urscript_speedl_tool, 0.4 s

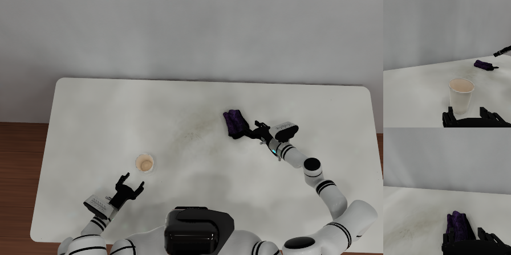R 243 1231 400, -46 59 66, 89 26 38, 52. L -219 1262 187, 45 43 78, 87 0 -50, 61. Camera 1325, 0 95 30, 100 0 0

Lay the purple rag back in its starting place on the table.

halt
